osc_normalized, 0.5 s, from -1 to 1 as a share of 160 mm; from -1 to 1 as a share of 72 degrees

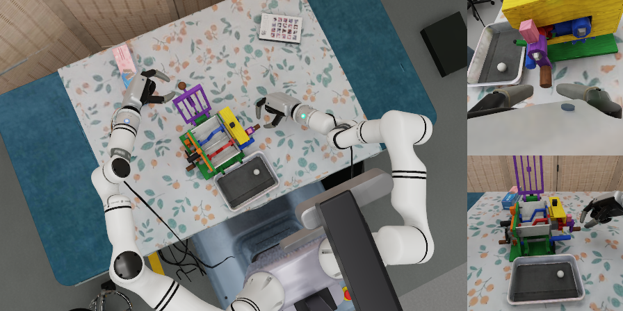R 439 -118 92, -26 74 -62, 96 12 -26, 26, tips -11 73 130, -10 122 136, -17 87 81, -34 86 77, -53 91 74. L 602 97 313, -19 -88 -44, 96 -7 -27, 36, tips -5 65 135, -4 125 142, 7 85 85, 25 87 81, 44 93 78. Camera 255 77 1385, 10 -5 -99, -44 -90 0

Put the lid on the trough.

[0.000, 0.000, 0.000, 0.000, 0.000, 0.000, 0.35, 0.000, 0.000, 0.000, 0.000, 0.000, 0.000, 0.000, 0.000, 0.000, 0.000, 0.000, 0.000, 0.000, 0.000, 0.000, 0.002, -0.001, 0.002, 0.000, 0.000, 0.000, 0.14, 0.000, 0.000, 0.000, 0.000, 0.000, 0.000, 0.000, 0.000, 0.000, 0.000, 0.000, 0.000, 0.000, 0.000, 0.000]
